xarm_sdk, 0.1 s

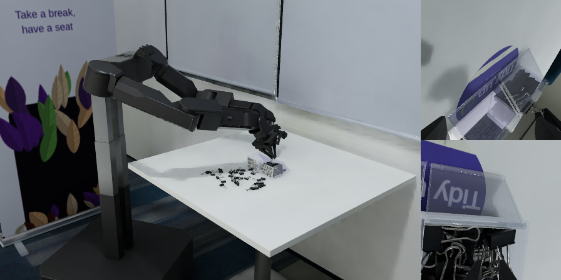R 636 85 83, 44 16 -89, 85 -38 36, 11. L 598 263 58, 40 -72 -56, 62 -24 75, 60. Camera 987 -1670 802, -32 88 -34, 94 34 0
right.set_servo_cartesian([636.1, 85.2, 83.0, 158.1, -17.5, 73.0])
right.set_gripper_position(96)
left.set_servo_cartesian([598.3, 263.4, 57.9, 126.8, 20.4, 43.7])
left.set_gripper_position(512)

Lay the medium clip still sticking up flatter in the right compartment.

right.set_servo_cartesian([635.8, 93.1, 88.9, 157.3, -17.4, 74.2])
right.set_gripper_position(0)
left.set_servo_cartesian([598.3, 263.6, 57.9, 126.9, 20.4, 43.8])
left.set_gripper_position(514)
